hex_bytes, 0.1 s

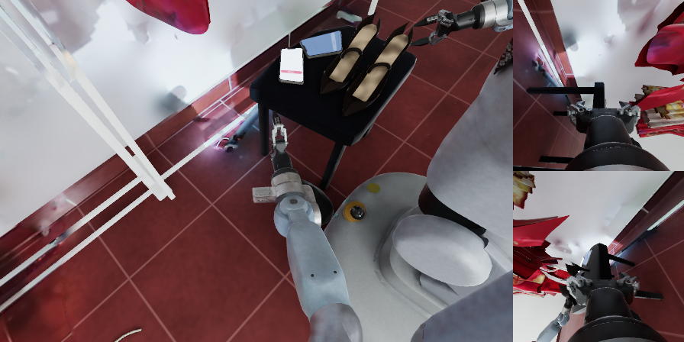R 486 600 827, -94 34 3, 33 89 32, 104. L 22 630 501, -13 5 99, 2 -100 5, 104. Camera 1040, -4 88 48, 100 4 0

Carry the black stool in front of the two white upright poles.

80480C8088098098200007F67FC81280081381A000
